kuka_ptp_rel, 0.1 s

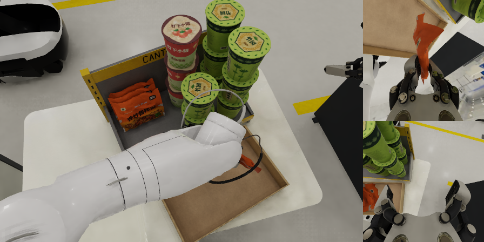R joints -6 2 24 -104 3 -1 52, 492 -438 407, 79 21 -57, 25 -97 0, 125. L joints -19 -86 20 -88 -150 41 34, 388 -137 232, 16 -37 -92, 64 -67 38, 16. Camera 196 63 897, 44 -13 -89, -28 -96 0

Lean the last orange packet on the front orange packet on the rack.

R: GRIP(126.2)
L: PTP_REL {A1 -0.42, A2 1.96, A3 1.17, A4 -0.63, A5 -2.89, A6 -2.02, A7 2.57}
L: GRIP(0.0)
